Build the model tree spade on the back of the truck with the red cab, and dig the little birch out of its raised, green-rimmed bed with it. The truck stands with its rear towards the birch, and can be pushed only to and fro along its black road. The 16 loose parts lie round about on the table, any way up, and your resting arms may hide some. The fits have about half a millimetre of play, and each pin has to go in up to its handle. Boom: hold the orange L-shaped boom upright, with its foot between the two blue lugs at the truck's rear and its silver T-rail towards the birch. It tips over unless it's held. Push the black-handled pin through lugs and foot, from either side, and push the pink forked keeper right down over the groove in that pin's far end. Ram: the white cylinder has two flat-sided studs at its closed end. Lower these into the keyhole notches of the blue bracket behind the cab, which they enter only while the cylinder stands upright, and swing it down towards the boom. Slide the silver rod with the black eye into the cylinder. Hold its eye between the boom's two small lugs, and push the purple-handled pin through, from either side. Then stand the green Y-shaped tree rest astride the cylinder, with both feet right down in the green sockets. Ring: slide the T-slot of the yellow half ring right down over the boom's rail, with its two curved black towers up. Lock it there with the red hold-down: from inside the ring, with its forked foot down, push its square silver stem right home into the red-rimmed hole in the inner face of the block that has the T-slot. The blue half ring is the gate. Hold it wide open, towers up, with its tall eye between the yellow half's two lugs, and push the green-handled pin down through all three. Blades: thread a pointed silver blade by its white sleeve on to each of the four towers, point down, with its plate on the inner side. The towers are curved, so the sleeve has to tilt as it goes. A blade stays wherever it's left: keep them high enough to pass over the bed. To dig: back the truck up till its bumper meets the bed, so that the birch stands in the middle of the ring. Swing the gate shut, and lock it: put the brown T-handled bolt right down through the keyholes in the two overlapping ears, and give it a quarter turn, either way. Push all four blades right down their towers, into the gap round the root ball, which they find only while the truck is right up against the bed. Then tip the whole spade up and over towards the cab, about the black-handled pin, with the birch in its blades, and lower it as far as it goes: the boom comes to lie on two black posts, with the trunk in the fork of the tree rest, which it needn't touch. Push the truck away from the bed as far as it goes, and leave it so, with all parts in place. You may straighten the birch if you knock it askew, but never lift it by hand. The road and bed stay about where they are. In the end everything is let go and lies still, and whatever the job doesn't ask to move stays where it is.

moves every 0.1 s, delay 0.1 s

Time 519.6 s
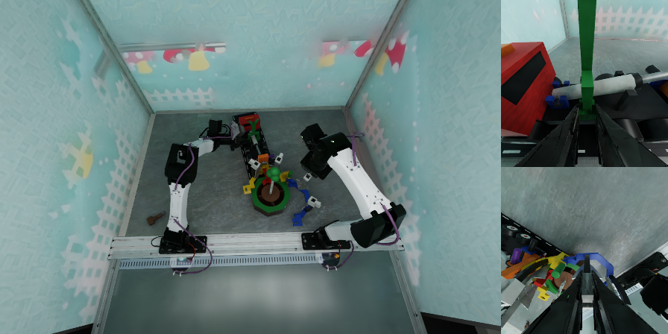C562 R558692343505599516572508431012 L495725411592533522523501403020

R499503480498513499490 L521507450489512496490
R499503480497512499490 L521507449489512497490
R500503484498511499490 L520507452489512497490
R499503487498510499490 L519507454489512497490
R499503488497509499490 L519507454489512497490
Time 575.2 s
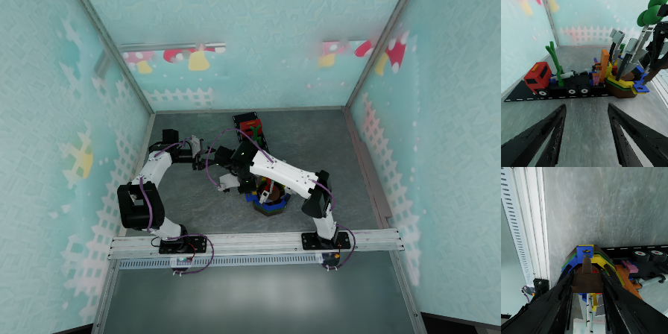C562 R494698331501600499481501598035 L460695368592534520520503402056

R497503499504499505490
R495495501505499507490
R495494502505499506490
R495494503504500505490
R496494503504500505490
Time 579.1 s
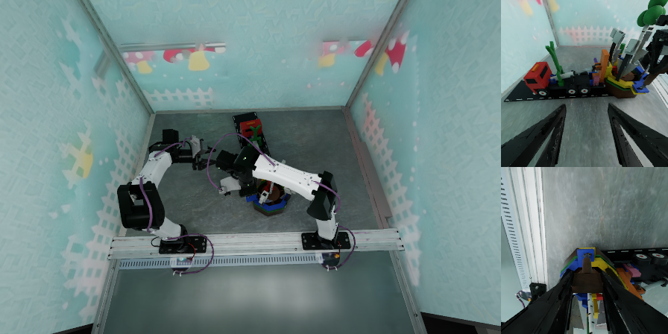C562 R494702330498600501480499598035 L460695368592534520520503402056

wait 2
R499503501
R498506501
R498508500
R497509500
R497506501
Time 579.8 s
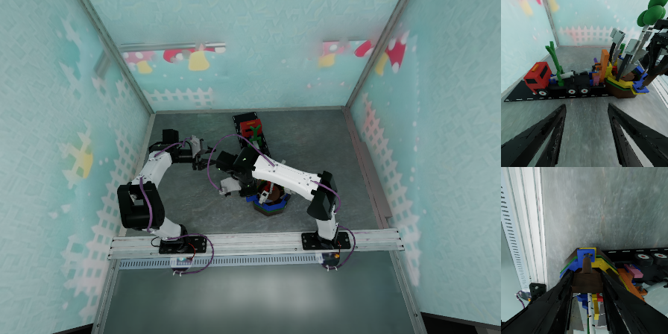C562 R494703330499600501480499598035 L460695368592534520520503402056

R497506502
R497506502
R497506502
R497506501
R497506501
R497506501
R497506501
R497502501
R497499501
R498495501
R498492501
R498492501
R498494501
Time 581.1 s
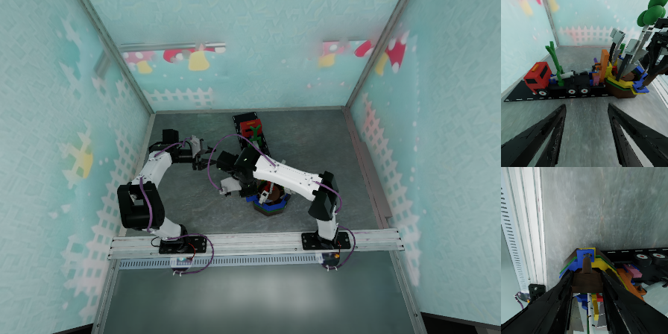C562 R494702330497600502480498598035 L460695368592534520520503402056

R501497500
R502498499
R502498499
R502498499
R501498499
R501498499
R501498499
R501498499
R502498500
R501498500
R501498500
R501498499
R502498499
R502498499
R502498499
R502498499
R502498499
R501498499
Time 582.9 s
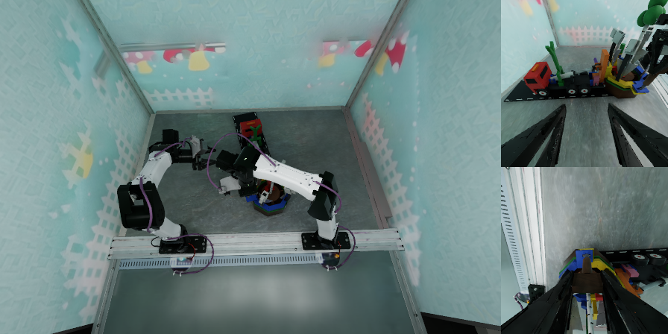C562 R493701331497600502480497598035 L460695368592534520520503402056

hold
hold
hold
hold
hold
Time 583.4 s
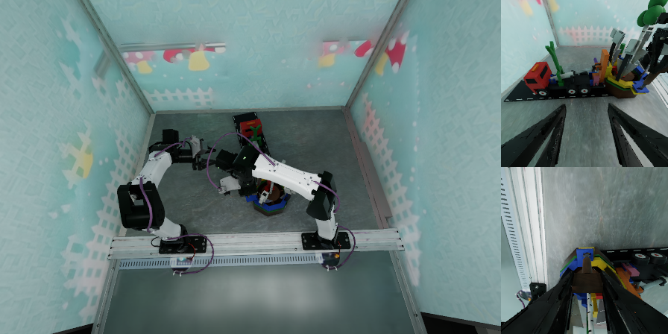C562 R494701330498600501480498598035 L460695368592534520520503402056

hold
R500502500501500499490
R499503500
R499503500
R499503499
R499502499
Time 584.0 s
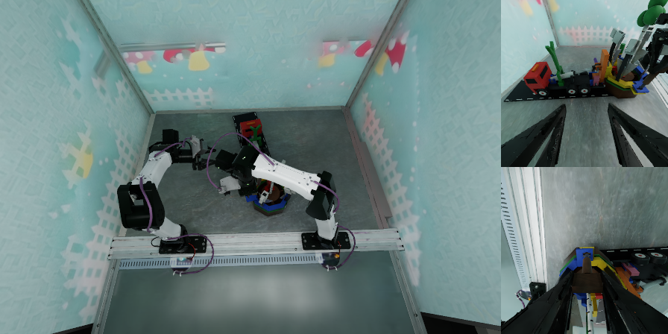C562 R494701331499600502480498598035 L460695368592534520520503402056

R499502499
R499502499
R499502499
R499502499
R499502499
R499502499
R499502499
R499502499
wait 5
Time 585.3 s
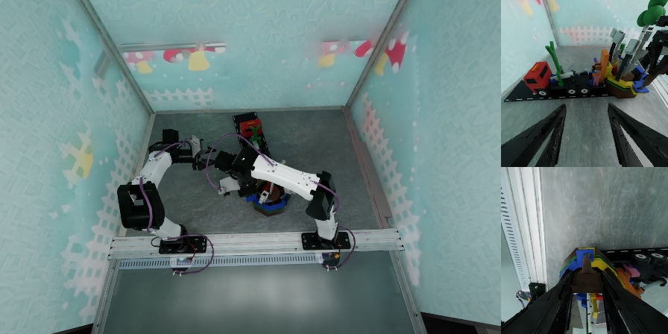C562 R493702330499600502480498598035 L460695368592534520520503402056

hold
R501500500
R502501501
R502503501
R501503501
R501503501
R501503501
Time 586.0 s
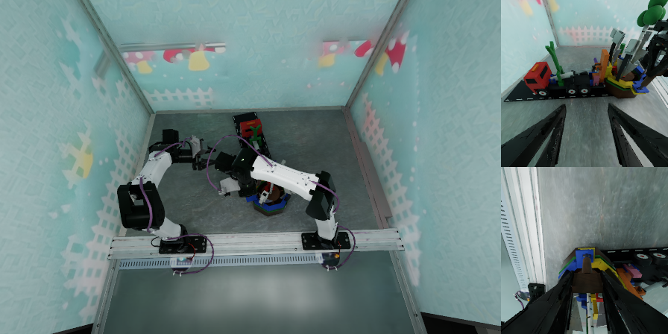C562 R494704331501600502480498598035 L460695368592534520520503402056

R500503501
R500502500
hold
R500497500
R500494500
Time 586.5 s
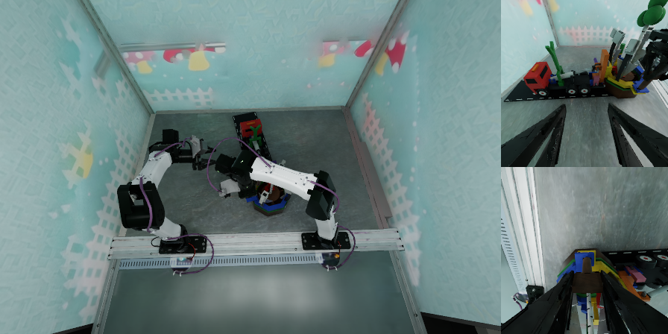C562 R494707331501600502480498598035 L460695368592534520520503402056

R501494500
R501494500
R500494500
R500494500
R500493500
R501494500
R500494500
R501493500
R501493500
R501493500
R501493500
R501493500
R501494500
R501494500
R501494500
R501494500
R501494500
R500494500
R500494500
R500496500
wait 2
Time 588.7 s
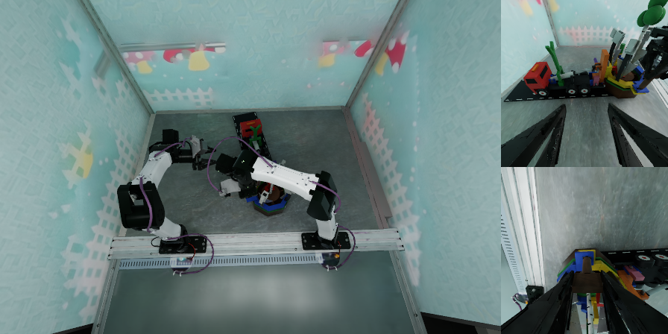C562 R494706331500600503480497598035 L460695368592534520520503402056

R499501500
R499504500
R499506500499500499490
R499508501
R499509500498500499490
R499512500497500498490
R500513499497499497490
R499511499497499497490
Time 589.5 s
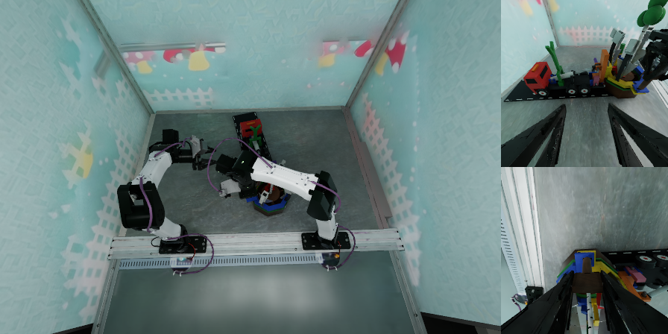C562 R494707331500600502480498598035 L460695368592534520520503402056

R499511499497500498490
R500511499497500497490
R500511500497500497490
R500511499497500498490
R500511499497500498490
R500511499497500497490
R500509499497500498490
R500509499497499498490
R500509499497499498490
R500509499497500498490
R500509499497500498490
R500509499497500498490
R500509499497500498490
R500509499497500498490
R500509499497500498490
R500508499497500498490
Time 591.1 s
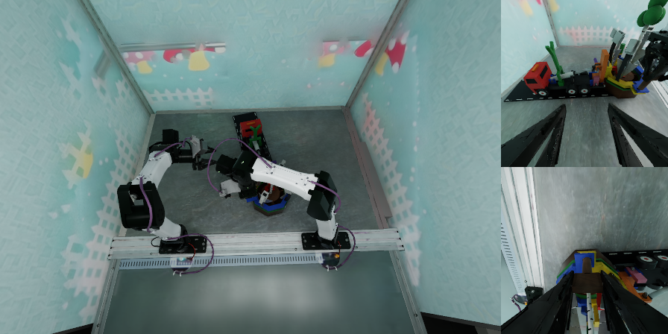C562 R494708331501600502480498598035 L460695368592534520520503402056

R500507499498500498490
R500506499
R500506499
R500505499498505499490
R500504500499510499490
R499503500499518500490
R499502501499524500490
R499501501500528500490
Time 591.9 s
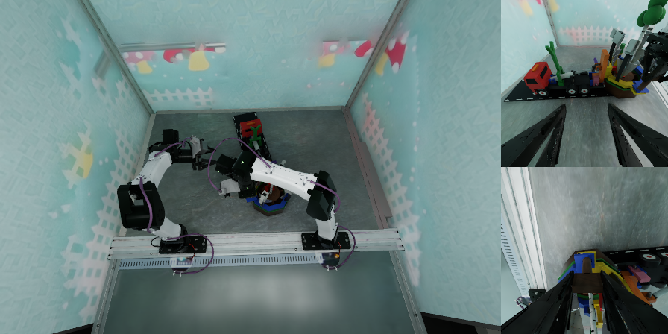C562 R494708331501600502487498599035 L460695368592534520520503402056

R499500502500530501490
R499500502500531501490
R500500502500531501490
R500500502500531501490
R500500502500531501490
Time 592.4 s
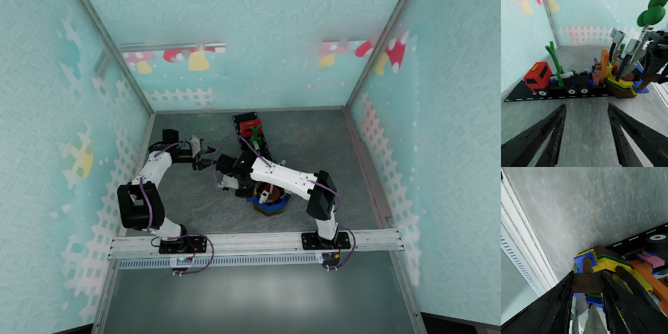C562 R494708331500600502519498598035 L460695368592534520520503402056

R500500502500532500490
R500500502500532500490
R500500502500532500490
R500501502500532500490
R500501502500532500490
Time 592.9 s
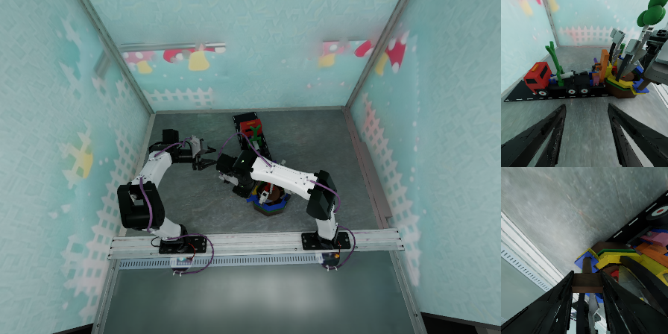C562 R494708331500600502551498586035 L460695368592534520520503402056

R500500502500532500490
R500500502500532501490
R501500501500532501490
R501500501500531500490
R501501501500531500490
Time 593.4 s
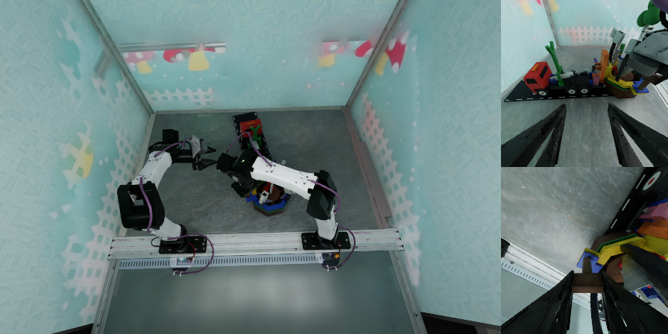C562 R494708331499600502577499563035 L460695368592534520520503402056

R501500501500529500490
R501500501500528500490
R500500501500524500490
R500500501500522500490
R500500500500517500490
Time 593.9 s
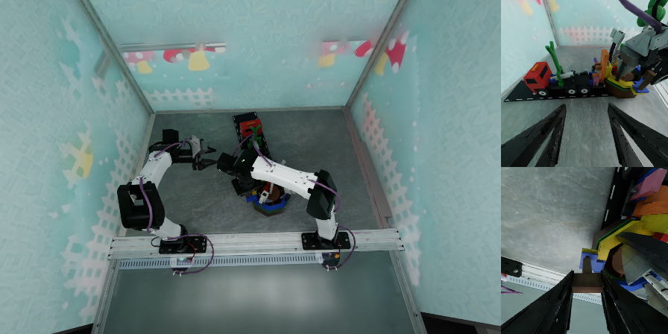C562 R494708331499600503593500538035 L460695368592534520520503402056

R500500500500514500490
R500500500500510500490
R500500500500508500490
R500500500500506500490
R500500500500506500490
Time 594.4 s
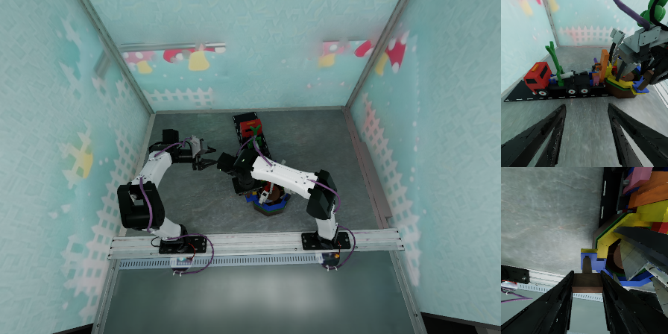C562 R495708331499600503597500526035 L460695368592534520520503402056

R500500500500504500490
R499500500500504500490
hold
hold
R499499500501501500490
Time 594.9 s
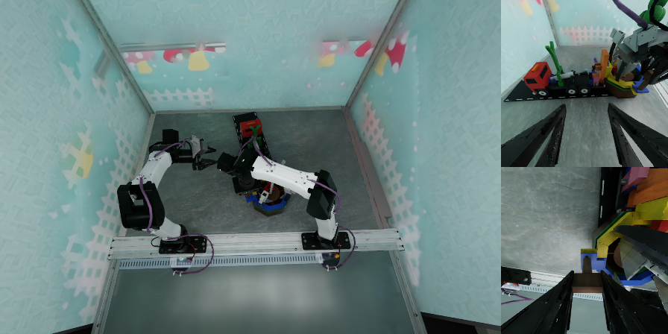C562 R495708331499600503597500523035 L460695368592534520520503402056

R499498501
R499498501501500500526
R500498501501500500526
R500498501501500500525
R500498502
R501498503
R501498504
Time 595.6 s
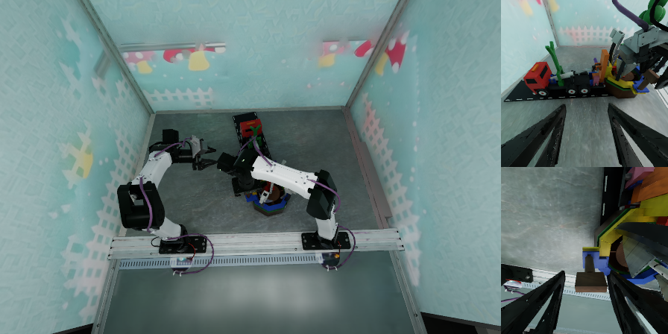C562 R494708330498600501597502523060 L460695368592534520520503402056

R501498504
R501498504
R501498504
R501491503503500499500
R501485503
R501475503
R502468502
R501466502503500500500
R501468502
R492472503504501501500 L510490500500504502500
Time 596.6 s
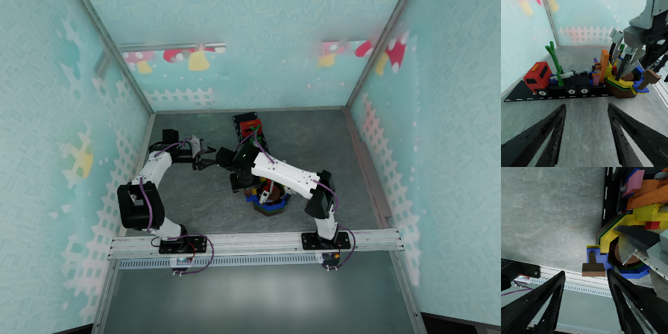C562 R492701331496600502597504523060 L460695368592534520520503402056

R484475503506501503500 L519480501500508503500
R478477495508501505500 L529471498499512505491
R475477486510501506500 L533469496498513507491
R472476479510502506500 L532474490495513509494
R477475473511502506500 L532482483492512510483
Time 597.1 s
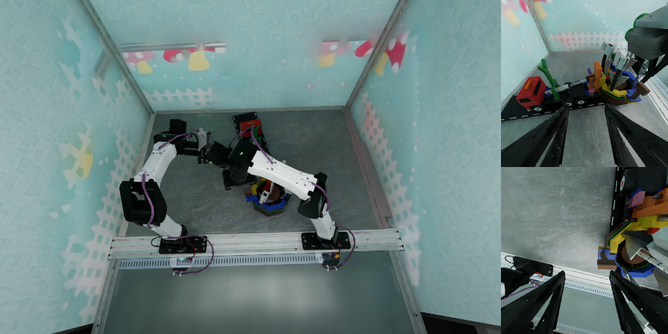C562 R484691330488599508597510524060 L470685368593535508507504400048

R483475470511503506500 L531488479491512511483
R490477467511504505500 L531492474491512511488
R495478477509504504500 L521497481493509509500
R501471477510504507490 L522499481496509508487
R507464476511504509490 L524501481499509506487
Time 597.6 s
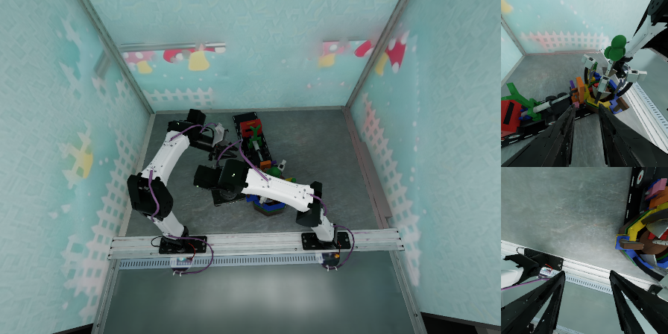C562 R477688318484598515596511527060 L484678361591541490490496401032

R511460470512504510493 L531499478501511505491
R510464476510503509500 L524499484502508504500
R515464478510503510489 L521499488503506503500
R522467483510504509489 L519500491503504503500
R527464481512504510493 L523500489505505502500
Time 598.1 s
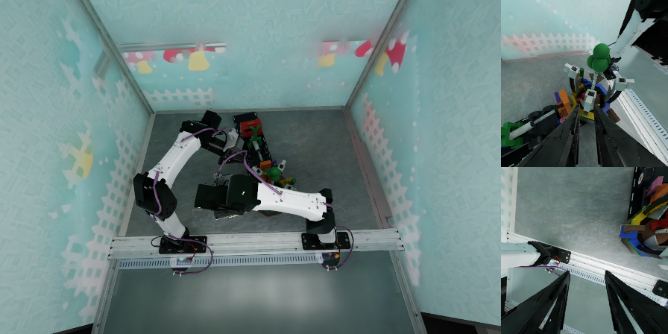C562 R478679306476594523595517528044 L495676351587542476476495403019

R520466484510503511500 L519500493505504501500
R524464489510504512488 L516501496506503500500
R530467497510505512488 L513503499507502499500
R536467497512505513491 L515504496507503499500
R527470498510504512500 L512505497506502500500
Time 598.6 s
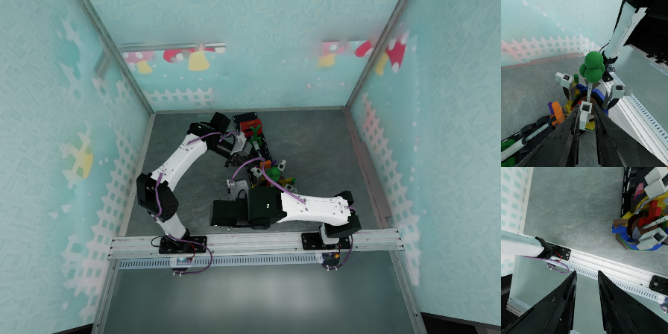C562 R486671299470591530593521529029 L501676347586542471469497405019

R528469504510505515487 L509505498505501500500
R530474513510507514488 L504506502505499500500
R538479517511508513492 L503508502505499500500
R528478514509506513500 L502505501505499500500
R528480518510507513491 L502500502505499500500
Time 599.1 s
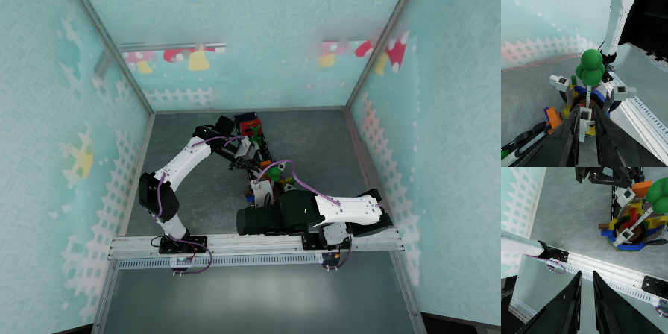C562 R501665299462584539592528528016 L505679345585541468465499406019

R527486523510508511491 L500497502505498500500
R533492527512509510495 L500497502505498500500
R524490523510508509500 L499497502504498500500
R525491527510510509496 L499497502504499501500
R524495531510512508500 L499497502504499501500
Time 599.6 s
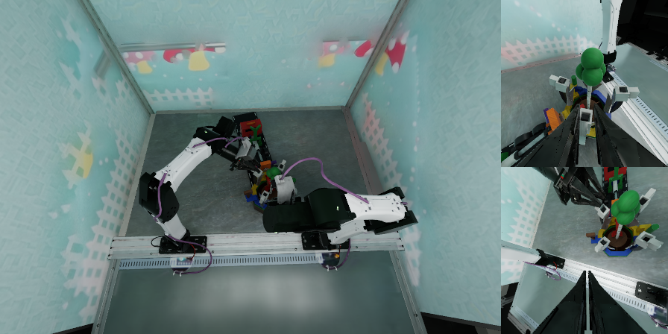C562 R513663304458578547591533526002 L505680345586541468465500406019

R530504536511514506500 L499497502504499501500
R523499529510511506500 L499497502504499501500
R522499529510511506500 L499497502504499501500
R522502530510512504500 L499497502504499501500
R525510533511513501500 L499497502504499501500
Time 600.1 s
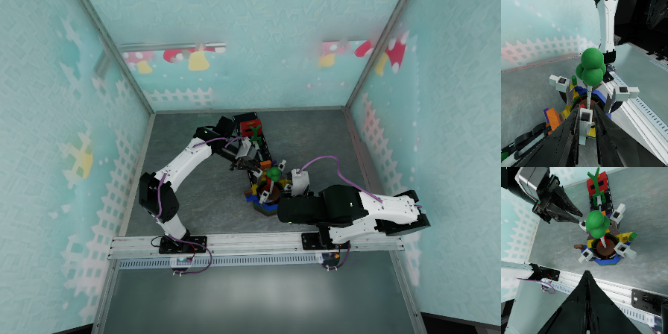C562 R522666312461574556592535518000 L505680345586541468465500406019

R526511532511513500500 L499497501504499501500
R522508529510512500500 L499497502504499501500
R518506526510510500500 L499496501504499500500
R512501520509508500500 L499496501503499500500
R509501517508506500500 L499495501503499500500
